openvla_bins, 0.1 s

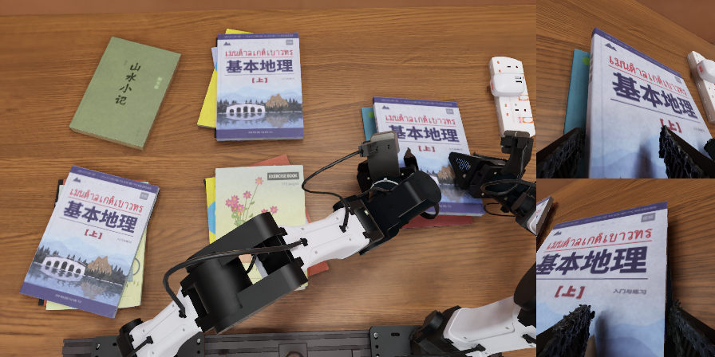R 388 -38 888, -37 -54 76, 89 2 45, 53. L 240 -41 868, 31 -62 72, 87 -12 -47, 53. Camera 897, 0 -32 -95

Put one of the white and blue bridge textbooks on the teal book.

128 132 135 127 128 129 148 127 131 136 127 127 128 147
